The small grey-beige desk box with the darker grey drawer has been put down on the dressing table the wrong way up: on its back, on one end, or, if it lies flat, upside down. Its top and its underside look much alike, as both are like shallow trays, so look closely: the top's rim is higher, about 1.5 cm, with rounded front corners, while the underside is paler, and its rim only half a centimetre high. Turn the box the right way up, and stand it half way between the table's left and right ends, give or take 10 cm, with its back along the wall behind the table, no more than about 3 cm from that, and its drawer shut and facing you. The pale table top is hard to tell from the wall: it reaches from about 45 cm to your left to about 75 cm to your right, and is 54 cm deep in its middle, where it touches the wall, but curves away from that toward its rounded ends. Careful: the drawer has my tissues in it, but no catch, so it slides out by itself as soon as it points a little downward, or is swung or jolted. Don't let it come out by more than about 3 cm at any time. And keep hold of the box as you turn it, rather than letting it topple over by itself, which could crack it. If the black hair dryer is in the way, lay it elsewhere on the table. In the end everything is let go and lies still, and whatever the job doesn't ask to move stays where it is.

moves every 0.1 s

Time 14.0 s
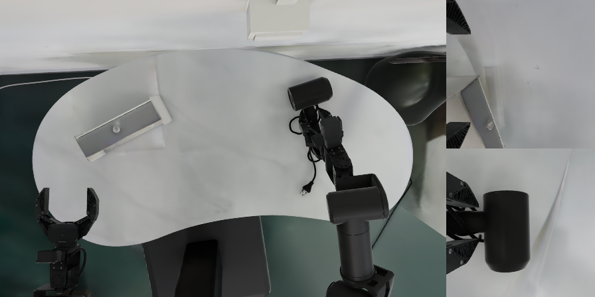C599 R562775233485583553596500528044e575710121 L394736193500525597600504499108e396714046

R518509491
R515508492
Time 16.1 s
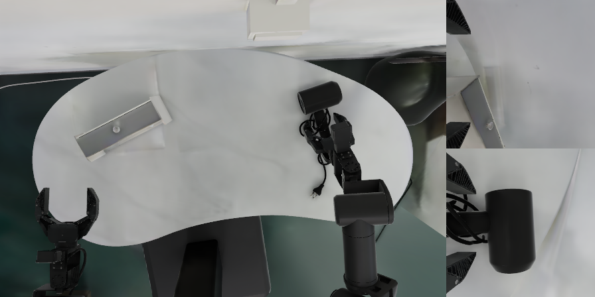C599 R569781230486584553597500526078e576709117 L394736193500525597600504499108e396714046

hold
hold
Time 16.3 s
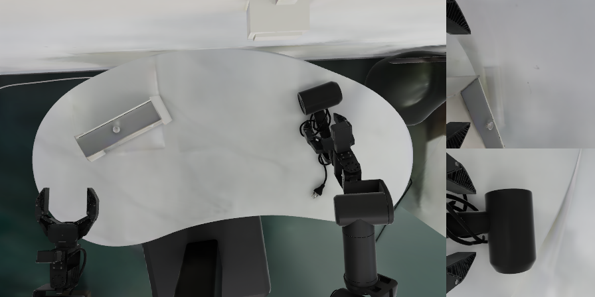C599 R569781230486584553597500526079e576709117 L394736193500525597600504499108e396714046

hold
R501484496
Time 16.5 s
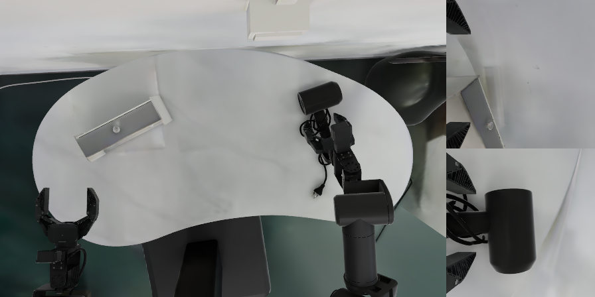C599 R569781229486584552597501525079e576709116 L394736193500525597600504499108e396714046

R503468491
R496452493502494497500
